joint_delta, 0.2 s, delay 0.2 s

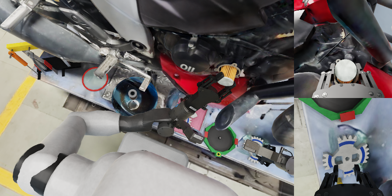R joints -27 69 3 -106 -22 14 57, 312 -430 57, 24 0 -97, 97 -1 24, 35. L joints -23 19 68 -100 35 -6 53, 371 -88 443, 52 -40 75, 1 -88 -47, 43. Camera 106 39 904, 28 12 -95, 38 -92 0

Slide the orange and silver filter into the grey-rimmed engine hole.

R500500500500500500500499 L491495495514493490499457
